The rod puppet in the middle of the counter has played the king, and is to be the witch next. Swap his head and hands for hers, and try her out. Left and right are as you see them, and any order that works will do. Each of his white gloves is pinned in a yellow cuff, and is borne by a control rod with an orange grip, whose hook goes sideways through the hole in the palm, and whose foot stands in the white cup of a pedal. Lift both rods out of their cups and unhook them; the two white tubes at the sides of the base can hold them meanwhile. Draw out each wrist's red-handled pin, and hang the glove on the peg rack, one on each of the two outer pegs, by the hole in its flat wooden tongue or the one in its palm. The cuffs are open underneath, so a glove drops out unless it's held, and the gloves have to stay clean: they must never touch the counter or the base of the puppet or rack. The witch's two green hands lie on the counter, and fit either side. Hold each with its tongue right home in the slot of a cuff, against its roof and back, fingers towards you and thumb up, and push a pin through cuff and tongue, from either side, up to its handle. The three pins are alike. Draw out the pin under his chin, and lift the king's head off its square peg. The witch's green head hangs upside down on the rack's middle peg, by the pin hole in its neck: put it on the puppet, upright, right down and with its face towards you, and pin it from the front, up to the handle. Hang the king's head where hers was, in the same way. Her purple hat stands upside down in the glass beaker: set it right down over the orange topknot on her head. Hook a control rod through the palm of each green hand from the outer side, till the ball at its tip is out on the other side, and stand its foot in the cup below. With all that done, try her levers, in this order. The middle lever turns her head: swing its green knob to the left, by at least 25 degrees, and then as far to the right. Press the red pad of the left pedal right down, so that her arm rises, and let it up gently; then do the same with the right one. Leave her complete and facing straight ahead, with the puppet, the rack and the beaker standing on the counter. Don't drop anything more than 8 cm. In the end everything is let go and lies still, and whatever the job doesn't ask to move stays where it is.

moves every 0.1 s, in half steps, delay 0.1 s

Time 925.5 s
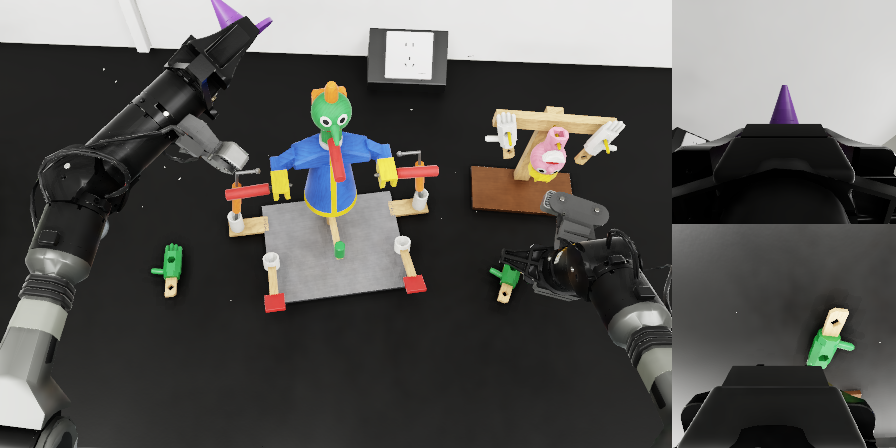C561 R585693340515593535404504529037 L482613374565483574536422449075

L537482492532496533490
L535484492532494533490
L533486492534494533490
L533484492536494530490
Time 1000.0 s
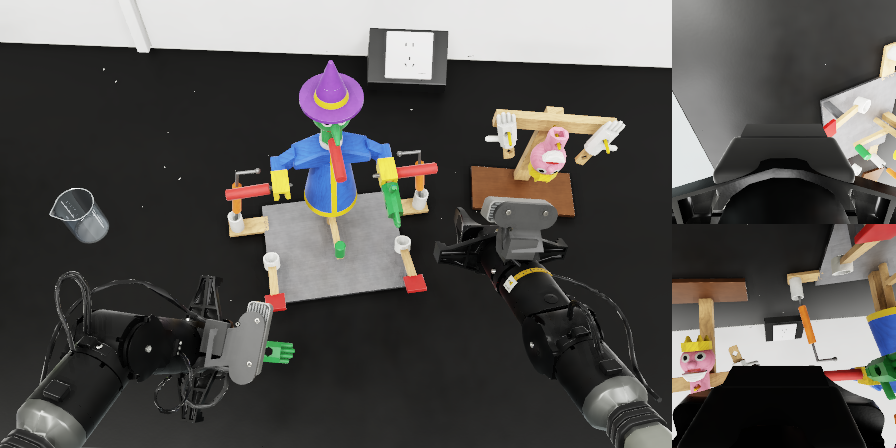C561 R553665348486546588401487491044 L475681306530592526510470595016

R485508496
R488508499499494492500
R488508499501492490500
R488506501501492490500
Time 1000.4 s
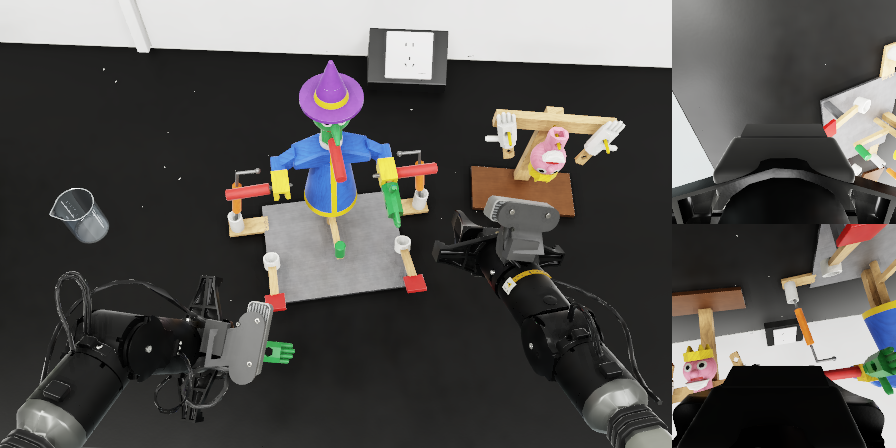C561 R553665347485548587402481494044 L475681306530592526510470595016

R488506501501492490500
R490506501501494490500
R492506501501496492500
R496504502
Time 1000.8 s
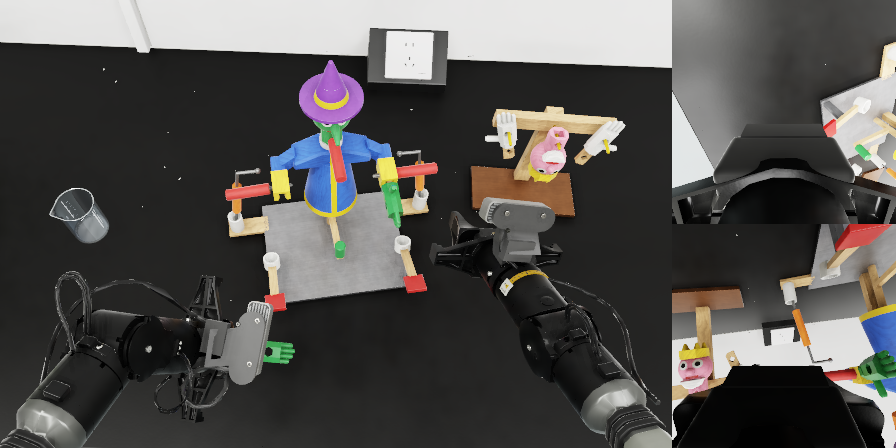C561 R552665347485547587402485491044 L475681306530592526510470595016

R498504502
hold
hold
hold
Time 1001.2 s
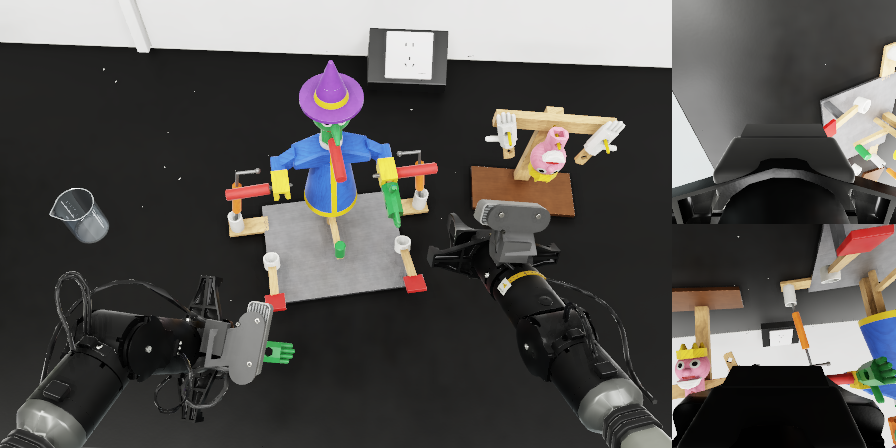C561 R551666347485548586401487490044 L475681306530592527510469595016

R493500491494504515500
R484504482485510528500
R479506474478514539500
R476504468476514541500
